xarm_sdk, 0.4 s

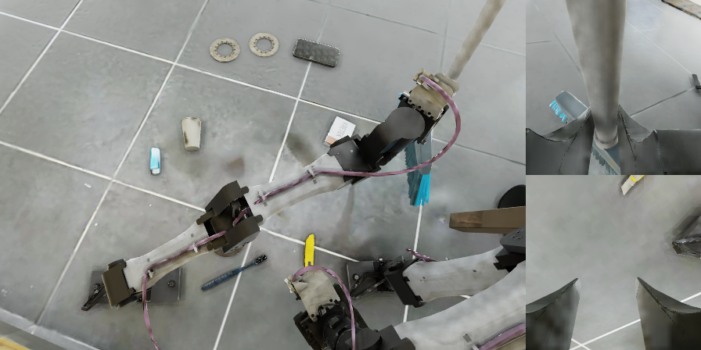R -86 -120 117, 21 14 -97, 55 -84 0, 52. L 343 -367 230, 62 -79 6, -78 -60 19, 20. Camera 30 21 737, 32 -3 -95, -3 -100 2
right.set_servo_cartesian([-86.3, -120.1, 117.3, -179.9, -14.5, 33.2])
right.set_gripper_position(511)
left.set_servo_cartesian([342.8, -367.4, 230.2, 73.5, -78.8, 54.3])
left.set_gripper_position(198)

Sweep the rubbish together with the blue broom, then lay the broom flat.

right.set_servo_cartesian([-86.3, -120.1, 117.3, -180.0, -14.5, 33.3])
right.set_gripper_position(513)
left.set_servo_cartesian([343.8, -367.1, 227.8, 76.0, -79.1, 52.1])
left.set_gripper_position(0)
